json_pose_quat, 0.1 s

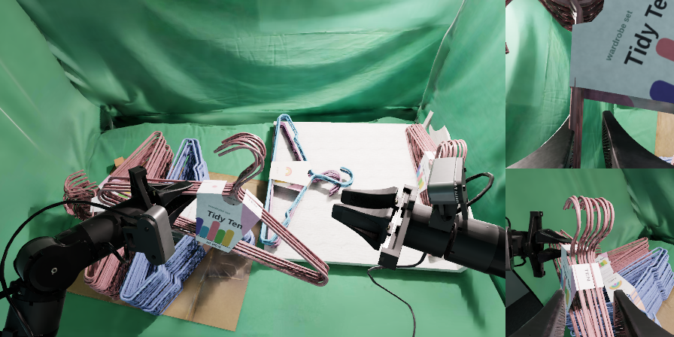R 207 -88 494, 42 89 -16, 78 -44 -43, 32. L 260 160 437, 66 -65 -38, -51 -2 -86, 15. Camera 2 3 910, 54 8 -84, 3 -100 -8
{"right": {"position": [0.207, -0.088, 0.494], "rotation": [0.462, -0.719, -0.255, -0.453], "gripper": 0.032}, "left": {"position": [0.260, 0.160, 0.437], "rotation": [0.112, -0.459, 0.693, -0.545], "gripper": 0.015}}

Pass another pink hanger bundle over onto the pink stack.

{"right": {"position": [0.220, -0.103, 0.486], "rotation": [0.413, -0.752, -0.210, -0.468]}, "left": {"position": [0.272, 0.192, 0.426], "rotation": [0.106, -0.548, 0.629, -0.541], "gripper": 0.000}}
